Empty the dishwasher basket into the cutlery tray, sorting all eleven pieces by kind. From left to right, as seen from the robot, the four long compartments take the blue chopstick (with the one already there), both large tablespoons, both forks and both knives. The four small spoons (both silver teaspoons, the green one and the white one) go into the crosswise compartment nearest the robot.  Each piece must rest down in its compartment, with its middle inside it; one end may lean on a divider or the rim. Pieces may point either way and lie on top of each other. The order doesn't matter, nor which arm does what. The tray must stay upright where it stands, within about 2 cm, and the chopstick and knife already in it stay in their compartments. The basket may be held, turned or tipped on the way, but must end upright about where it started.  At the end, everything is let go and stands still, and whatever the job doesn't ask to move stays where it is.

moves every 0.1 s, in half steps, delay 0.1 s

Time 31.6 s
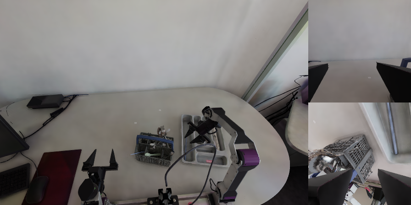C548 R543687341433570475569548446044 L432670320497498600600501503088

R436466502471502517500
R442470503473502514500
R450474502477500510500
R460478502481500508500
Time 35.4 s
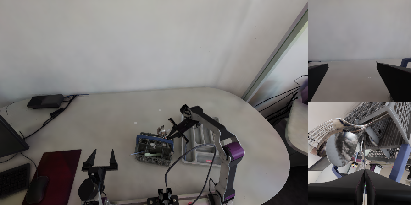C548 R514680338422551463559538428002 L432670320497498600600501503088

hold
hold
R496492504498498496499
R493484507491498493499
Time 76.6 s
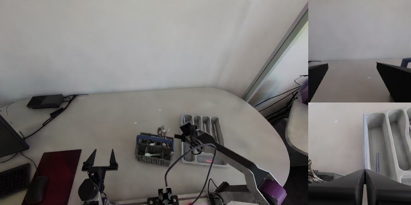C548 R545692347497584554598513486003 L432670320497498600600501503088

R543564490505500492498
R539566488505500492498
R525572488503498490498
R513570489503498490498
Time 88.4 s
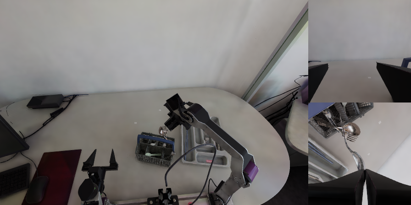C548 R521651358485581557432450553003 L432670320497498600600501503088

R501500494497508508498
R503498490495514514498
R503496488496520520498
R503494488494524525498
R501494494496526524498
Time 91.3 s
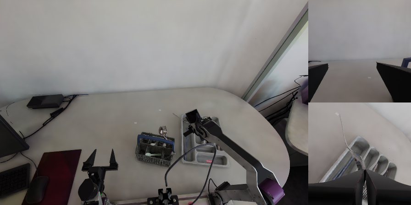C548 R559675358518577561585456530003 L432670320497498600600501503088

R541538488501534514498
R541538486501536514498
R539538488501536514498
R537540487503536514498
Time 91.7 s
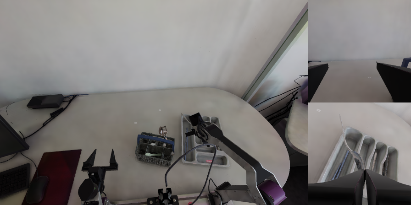C548 R566681355524579557593464511003 L432670320497498600600501503088

R537542485503536514498
R536550481503536514498
R536552481503536514498
R529560483503534514498
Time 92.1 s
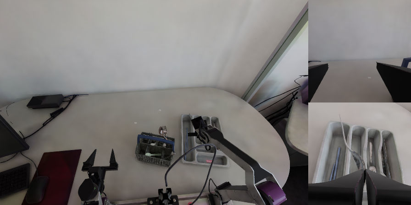C548 R573689353529580553596475485003 L432670320497498600600501503088

R523568490503532514498
R514576499501526512498
R508576501499520510498
R502554502499512506498
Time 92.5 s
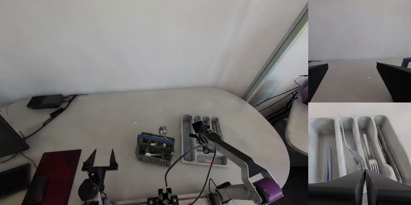C548 R576700352532581550592485465003 L432670320497498600600501503088

R500544502498508504498
R498542504498506504498
R498540504498506504498
R500538500
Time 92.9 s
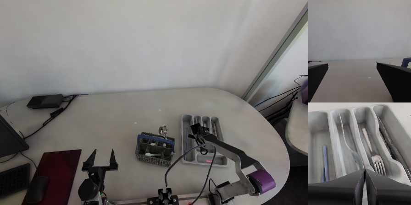C548 R576709353533582548590488459003 L432670320497498600600501503088

R500524500
R500518500
R500518500
R500520500500502502498
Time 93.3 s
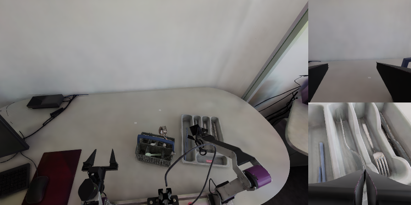C548 R576712353533582547590488458003 L432670320497498600600501503088

R500522498
R500522498
R500518498
R500512498498502502514
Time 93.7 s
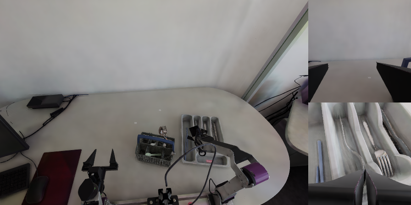C548 R576715353533582547590489458003 L432670320497498600600501503088

R500506500498502502512
R500504500500500502509
R500504500
hold
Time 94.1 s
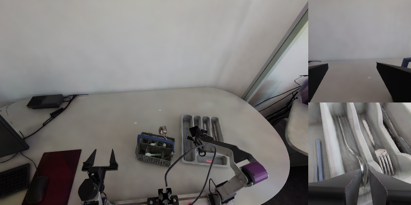C548 R576716353532582547590490457014 L432670320497498600600501503088

R502504498
hold
R489480493494504505500
R479458490491508509500
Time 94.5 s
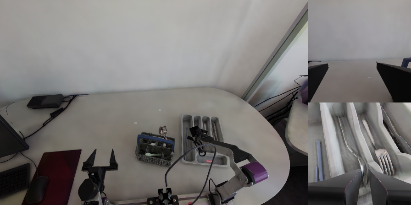C548 R576716352532583546589490456014 L432670320497498600600501503088

R468452497487516515500
R460458506486520519500
R458468506482522522500
R460478506480522522500
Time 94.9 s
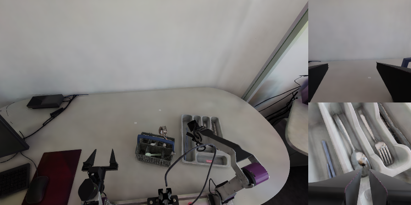C548 R571709351527590533584494446014 L432670320497498600600501503088

R460480506480522522531
R462480505480524524531
R462480505480524524519
R464480507480524522500
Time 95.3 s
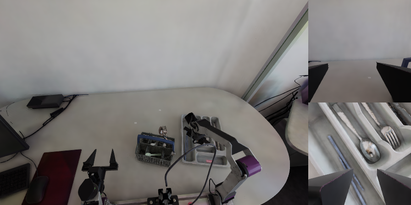C548 R563706350515598516575499433043 L432670320497498600600501503088

R464482507480524522500
R464482507478524522500
R466482507478526522500
R465482509478526520500
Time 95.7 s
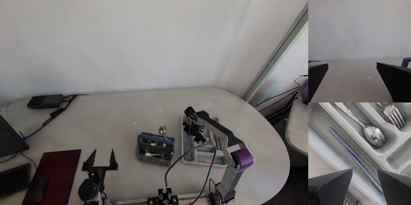C548 R556703351501600500562499422044 L432670320497498600600501503088

R465482509478524520500
R463482509478524522500
R465480509478524522500
R465480509478524520500
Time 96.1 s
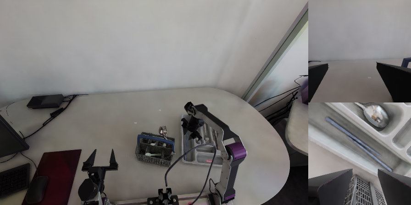C548 R548700352484598485548495412044 L432670320497498600600501503088

R463480511478524520500
R463480511478524522500
R465480513478524522500
R465480513476524520500
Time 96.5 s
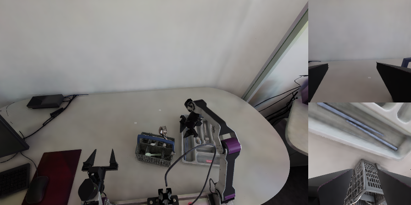C548 R541696353466591475534487407044 L432670320497498600600501503088

R463478513476524520500
R463478513476524520500
R463478515476524520500
R463478515476524520500
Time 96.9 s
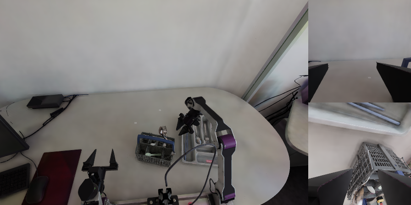C548 R533692356448579468520475405044 L432670320497498600600501503088

R467478515478520518500
R473482512479516516500
R477484512483514514500
R489492507491508507500
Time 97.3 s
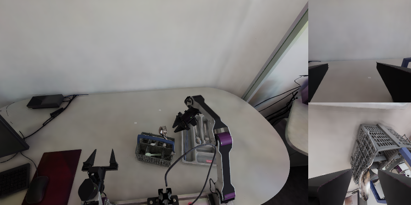C548 R527688358434567466511463408044 L432670320497498600600501503088

R490492505492506505500
R488490505490508505500
R486490505491508507500
R488490505491508507500
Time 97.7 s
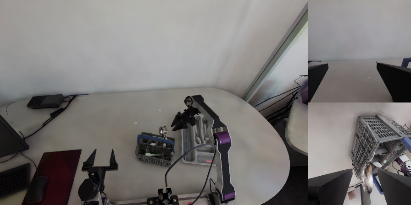C548 R524686360428561466508458410044 L432670320497498600600501503088

R488490505491508507500
R488490505493508507500
R494494503494504503500
hold
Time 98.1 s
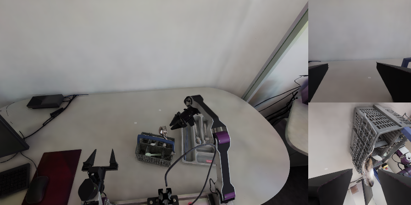C548 R522685361425556466505454412044 L432670320497498600600501503088

hold
hold
hold
R485508493500500500476
